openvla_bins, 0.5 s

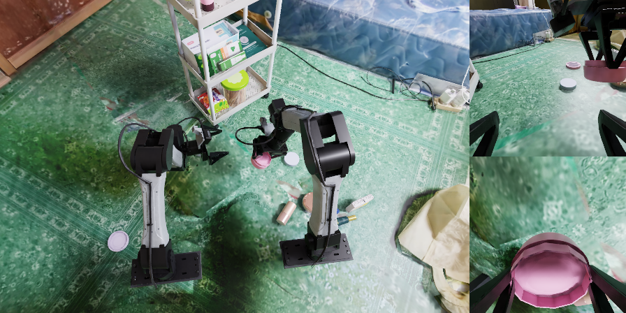R 105 -2 1017, -35 50 79, 91 -1 41, 71. L -50 -56 1053, 96 -20 21, 28 86 -43, 98. Camera 1070, -2 -47 -88

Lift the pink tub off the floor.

141 112 133 135 126 151 77 164 143 117 122 139 147 255
